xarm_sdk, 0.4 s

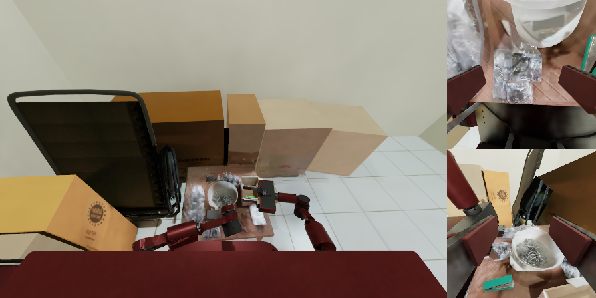R 494 -116 224, 15 99 -5, 99 -15 0, 63. L 418 27 70, 21 16 -96, 0 -99 -17, 92. Base. Camera 93 0 949, 71 0 -70, 0 -100 0
right.set_servo_cartesian([493.7, -116.4, 224.2, -179.8, -86.9, 81.4])
right.set_gripper_position(582)
left.set_servo_cartesian([418.5, 27.1, 69.7, -170.1, -11.9, -2.1])
left.set_gripper_position(850)
base.move(0.0, 0.0, 0.0)

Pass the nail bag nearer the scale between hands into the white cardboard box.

right.set_servo_cartesian([493.4, -116.1, 224.0, -178.4, -86.9, 79.9])
right.set_gripper_position(576)
left.set_servo_cartesian([417.6, 26.5, 40.6, -168.2, -9.9, -2.4])
left.set_gripper_position(841)
base.move(-0.3, -0.2, 0.0)
